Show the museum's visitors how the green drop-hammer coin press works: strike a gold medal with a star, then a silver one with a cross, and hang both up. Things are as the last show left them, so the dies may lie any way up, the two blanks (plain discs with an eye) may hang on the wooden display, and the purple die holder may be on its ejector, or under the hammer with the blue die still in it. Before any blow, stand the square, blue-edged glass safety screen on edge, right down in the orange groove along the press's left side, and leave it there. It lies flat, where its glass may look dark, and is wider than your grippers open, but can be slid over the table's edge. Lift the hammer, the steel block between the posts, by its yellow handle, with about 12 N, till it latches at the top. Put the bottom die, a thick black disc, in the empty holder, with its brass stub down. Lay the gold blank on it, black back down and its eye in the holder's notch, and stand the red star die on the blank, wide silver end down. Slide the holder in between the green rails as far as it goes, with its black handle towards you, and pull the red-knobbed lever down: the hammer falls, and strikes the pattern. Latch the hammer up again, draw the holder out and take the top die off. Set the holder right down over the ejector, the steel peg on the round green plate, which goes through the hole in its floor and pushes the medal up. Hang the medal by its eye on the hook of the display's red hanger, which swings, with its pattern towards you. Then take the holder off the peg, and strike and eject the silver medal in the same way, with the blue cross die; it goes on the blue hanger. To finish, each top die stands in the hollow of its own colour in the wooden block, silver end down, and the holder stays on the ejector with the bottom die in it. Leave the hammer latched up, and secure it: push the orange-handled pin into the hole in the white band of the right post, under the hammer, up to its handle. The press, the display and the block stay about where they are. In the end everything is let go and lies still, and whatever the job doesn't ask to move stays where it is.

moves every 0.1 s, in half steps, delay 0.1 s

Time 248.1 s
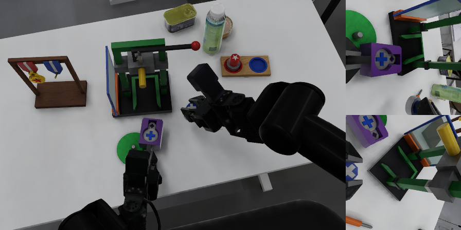C567 R506701340450574544565500576026e595639264 L479715313510557581599500488012e413647217

R553508531500518500490e504508482
R565510540500524500490
R540508523500514500490
R539506527500514500490
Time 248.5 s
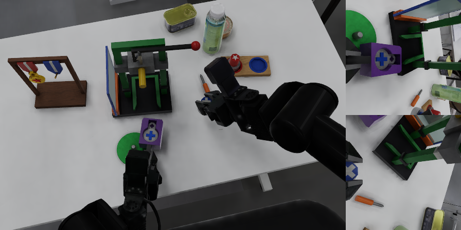C567 R516702346455575549574500567026e596640261 L479715313510557581599500488012e413647217

R550508537500518500490
R562510547500522500490
R535506528500512500490
R532504531500512500490
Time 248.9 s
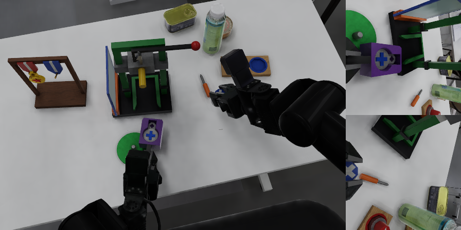C567 R526704353462575554581499558026e597640260 L479715313510557581599500488012e413647217

R542506543500516502490
R554506556500520502490
R531500537500512500490
R527500536500512500490
